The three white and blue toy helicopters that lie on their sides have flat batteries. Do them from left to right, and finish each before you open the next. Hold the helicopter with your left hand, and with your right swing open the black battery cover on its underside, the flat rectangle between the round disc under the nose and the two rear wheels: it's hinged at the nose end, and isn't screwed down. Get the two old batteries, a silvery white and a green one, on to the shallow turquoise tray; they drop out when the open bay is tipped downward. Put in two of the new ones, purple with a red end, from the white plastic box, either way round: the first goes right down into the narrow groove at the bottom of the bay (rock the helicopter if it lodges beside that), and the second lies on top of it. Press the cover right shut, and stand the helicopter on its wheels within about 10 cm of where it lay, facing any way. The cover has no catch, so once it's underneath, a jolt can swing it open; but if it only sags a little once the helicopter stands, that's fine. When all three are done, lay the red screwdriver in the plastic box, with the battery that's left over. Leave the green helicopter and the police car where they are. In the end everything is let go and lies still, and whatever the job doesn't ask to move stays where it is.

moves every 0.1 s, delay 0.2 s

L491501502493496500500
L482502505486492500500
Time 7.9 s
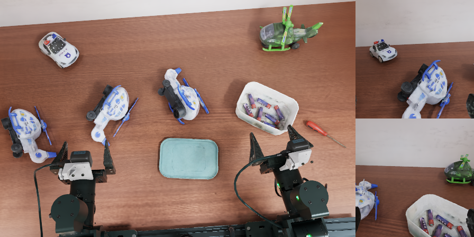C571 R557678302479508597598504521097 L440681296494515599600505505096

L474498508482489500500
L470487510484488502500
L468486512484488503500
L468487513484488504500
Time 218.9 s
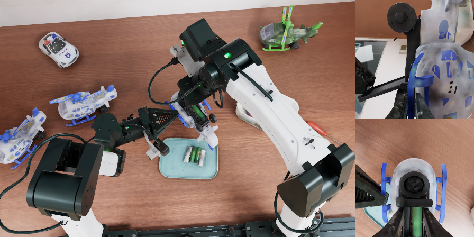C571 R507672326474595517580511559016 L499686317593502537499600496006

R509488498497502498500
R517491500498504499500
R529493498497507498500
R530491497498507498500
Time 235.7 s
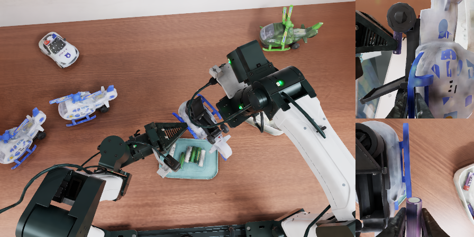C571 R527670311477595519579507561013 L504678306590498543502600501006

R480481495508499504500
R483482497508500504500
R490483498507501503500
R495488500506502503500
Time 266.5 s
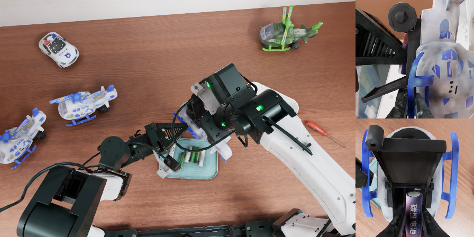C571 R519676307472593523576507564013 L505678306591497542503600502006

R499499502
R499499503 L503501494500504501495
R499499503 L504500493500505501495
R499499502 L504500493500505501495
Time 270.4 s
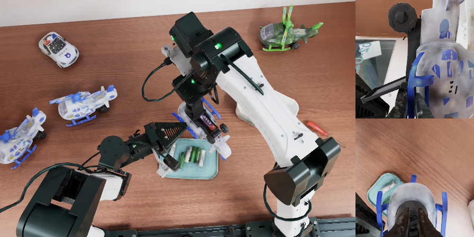C571 R508666319479597511576510564006 L504678306590498543502600500006

R523495473
R521507477
R521515478
R521515477
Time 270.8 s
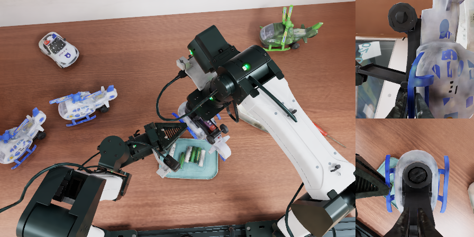C571 R514664311478597513576509564006 L504678306590498543502600500006

R517512481
R513513485
R513515486
R511513487
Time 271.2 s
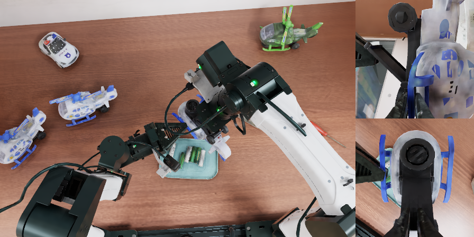C571 R518668307478597513576509564006 L504678306590498543502600500006

R510511489
R508510491
R507510492
R507509492
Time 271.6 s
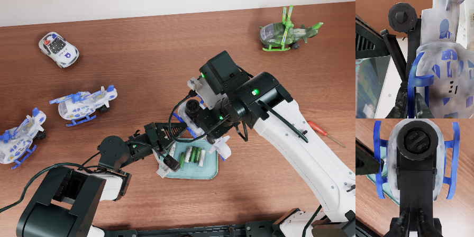C571 R519672305478597512576509564006 L504678306590498543502600500006

R506509492
R506509493
R506507493
R506504493
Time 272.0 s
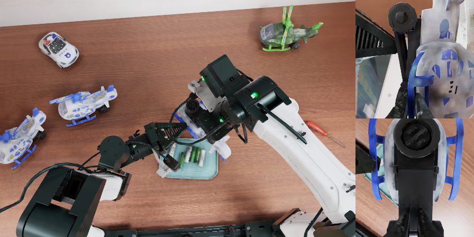C571 R519674305478597512576509564006 L504678306590498543502600500006

R506502493
R505502493
R505502493
R505502493
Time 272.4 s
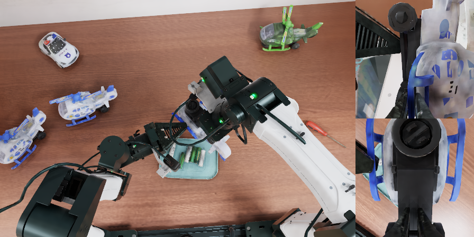C571 R519674305478597512576509564006 L504678307590498543502600501006

R504501495
R503501497
R501501499
hold
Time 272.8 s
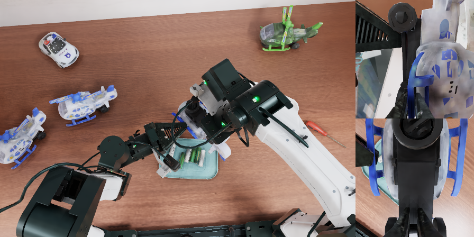C571 R520675303478597512576510564006 L504678307590498543502600501006

hold
hold
hold
R506489499
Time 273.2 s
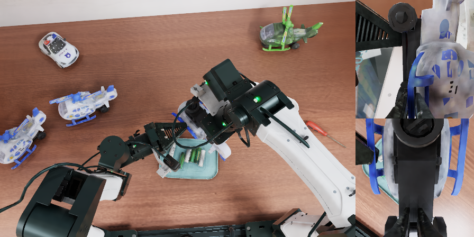C571 R521675303477597511576510564006 L504678306590498543502600501006

R512478498
R523470500502500501500
R527464506506499504500
R519472505506498504500
R521479505506497504500 L499500502494500498495
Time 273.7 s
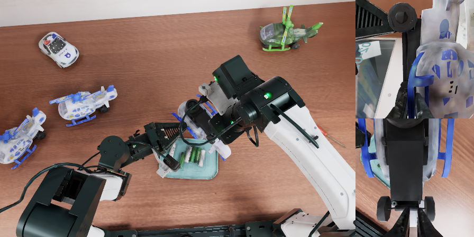C571 R528670302478597510578511562006 L504678306590498543502600501006

R526484505505497504500 L499501504489499496495
R531485504505498503500 L499502505486499495495
R533487502505497503500 L499503507483499494495
R534490501504496503500 L498502508481498494495
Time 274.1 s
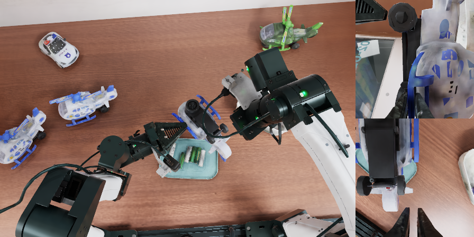C571 R538664304475596516578510561006 L504679307590498543505600494006

R534493501503496503500 L498500509482498494495
R533494501502495503500 L498498510483497493495
R534493501503495504500 L498498512483497492495
R532492501503495504500 L497500512482496493495
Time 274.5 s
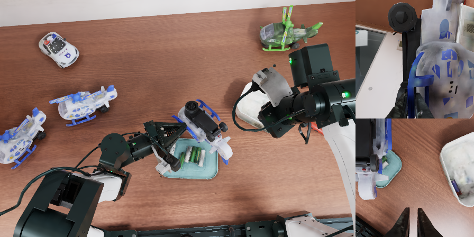C571 R553661305472594520579511560006 L504680308590502544510596474006

R517492501503494503500 L497501513479496492495
R504493502503493502500 L496500513478496491495
R497493503503495501500 L497499515476495489495
R497493504502497501500 L497500515475495489495
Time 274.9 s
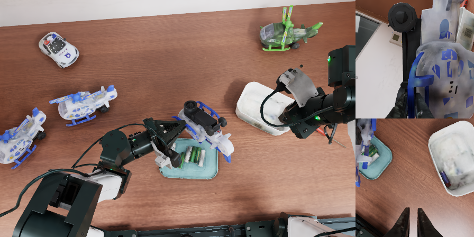C571 R560661304470593520577512562006 L503682310589506546516589458006

R498494503 L497501515474495489495
R498494504 L497501515475495488495
R499496503 L497500516475495488495
R499498502 L498502517474495488495
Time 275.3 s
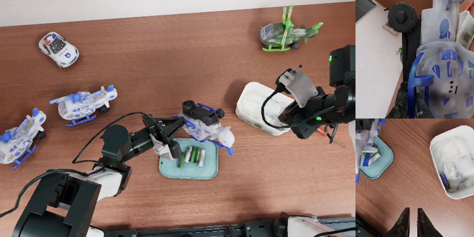C571 R559660305469593521576511564006 L503684313587510549526574438006

L498506517473496489495
L498507517473496489495
L498510517473496489495
L499513516472496489495
